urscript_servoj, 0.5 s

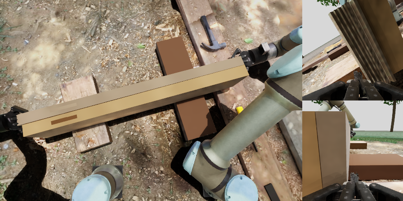R joints 50 -41 76 -47 -56 8, 526 -318 93, -25 95 -17, 97 25 0, 0. L joints 145 -50 93 -58 -139 19, 294 556 95, 26 -95 -18, -86 -15 -49, 0. Camera 168 47 858, 24 0 -97, -1 -100 0
servoj([0.8746, -0.7230, 1.3218, -0.8224, -0.9710, 0.1378]) # right
rq_move(255) # right
servoj([2.5353, -0.8736, 1.6175, -1.0204, -2.4342, 0.3344]) # left
rq_move(255) # left

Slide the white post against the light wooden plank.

servoj([0.8681, -0.7285, 1.3341, -0.8269, -0.9807, 0.1344]) # right
rq_move(254) # right
servoj([2.5441, -0.8787, 1.6280, -1.0205, -2.4230, 0.3385]) # left
